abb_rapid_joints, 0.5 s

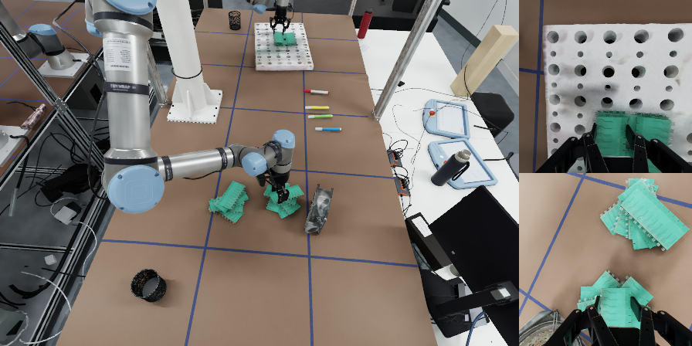R joints 52 -89 96 -73 118 199, 465 -574 41, 0 -15 -99, -41 90 -14, 65. L joints -67 -84 -85 -125 -138 -132, 431 706 65, -6 -11 -99, 99 11 -7, 60. Camera 419 -1140 1004, -3 57 -82, 100 7 1
T_ROB_R: MoveAbsJ [51.8,-89.0,96.0,-73.2,118.0,198.7], vmax, fine, tool0;
T_ROB_R: g_MoveTo 65.1;
T_ROB_L: MoveAbsJ [-66.7,-83.8,-84.7,-124.8,-138.4,-131.6], vmax, fine, tool0;
T_ROB_L: g_MoveTo 59.7;

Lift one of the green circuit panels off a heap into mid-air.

T_ROB_R: MoveAbsJ [51.5,-88.8,95.5,-72.7,117.8,198.9], vmax, fine, tool0;
T_ROB_R: g_MoveTo 65.2;
T_ROB_L: MoveAbsJ [-66.4,-83.8,-84.4,-125.4,-138.3,-131.9], vmax, fine, tool0;
T_ROB_L: g_MoveTo 25.9;
